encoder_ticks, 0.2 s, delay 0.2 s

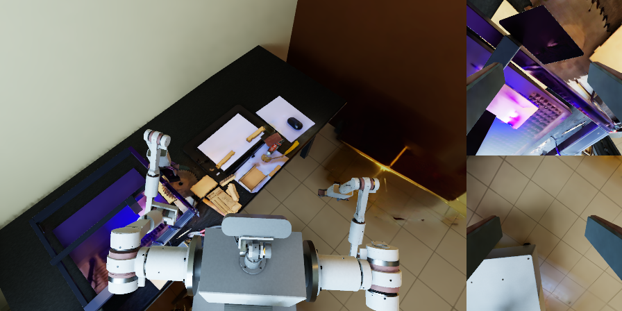R joints 117 -74 -84 -111 19 125 9, 419 -388 60, 24 2 -97, -12 -99 -5, 78. L joints -120 -88 101 -114 -13 143 -20, 467 402 145, -1 -1 -100, 2 -100 1, 78. Camera -158 36 1361, 52 4 -85, 5 -100 -1
3374,1207,1095,783,2261,3470,2146,78,682,1045,3195,748,1900,3675,1821,78

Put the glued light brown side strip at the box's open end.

3504,1096,1034,1002,2200,3433,2337,78,684,1047,3194,746,1900,3675,1823,78
